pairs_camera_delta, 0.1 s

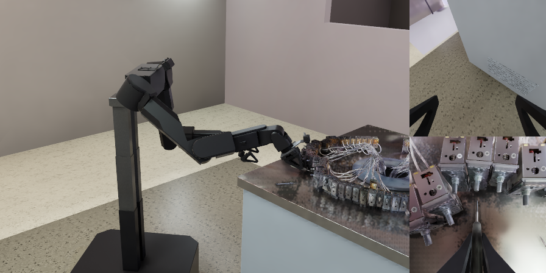R 394 123 1875, 60 79 14, -25 35 -90, 12. L 271 102 2384, 84 52 14, -14 46 -87, 99. Base. Camera 792, 0 -94 -34

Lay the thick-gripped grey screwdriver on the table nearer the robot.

R: position x=-30 y=-1 z=-3 rotation rx=-0.8 ry=+0.7 rz=-2.5 grip=-12 | base forward=+0 left=+0 turn_left=+0.0
